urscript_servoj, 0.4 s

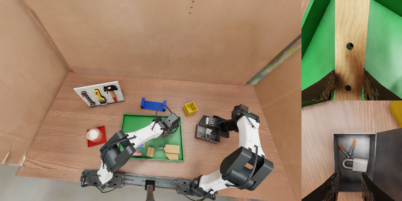R joints -27 106 85 -73 -14 -106, 309 -357 115, 5 25 -97, 98 -18 0, 28. L joints -49 116 83 -37 -7 12, 316 -71 42, 28 -16 -95, -83 -53 -15, 39. Camera 62 10 881, 48 3 -87, 8 -100 1
servoj([-0.4638, 1.8424, 1.4759, -1.2744, -0.2521, -1.8571]) # right
rq_move(182) # right
servoj([-0.8478, 2.0295, 1.4422, -0.6441, -0.1137, 0.2059]) # left
rq_move(154) # left

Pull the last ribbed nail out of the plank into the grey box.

rq_move(179) # right
servoj([-0.8506, 2.0711, 1.4173, -0.6421, -0.1561, 0.2041]) # left
rq_move(255) # left
